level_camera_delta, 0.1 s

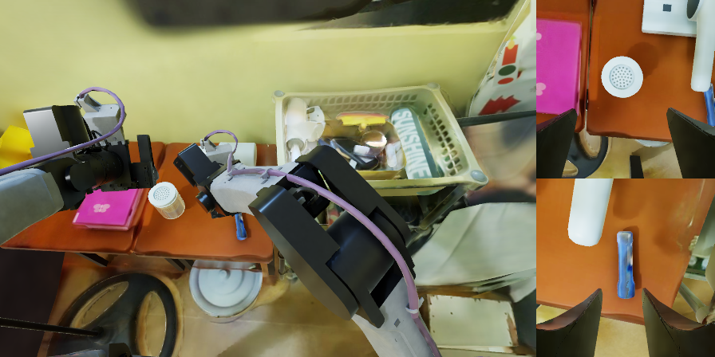R -113 610 317, -7 85 52, 98 -4 19, 37. L -306 483 331, -2 70 71, 100 0 4, 86. Camera 724, -3 84 54, 100 4 0

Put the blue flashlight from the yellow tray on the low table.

R491466508506499504501 L500500500500500500501
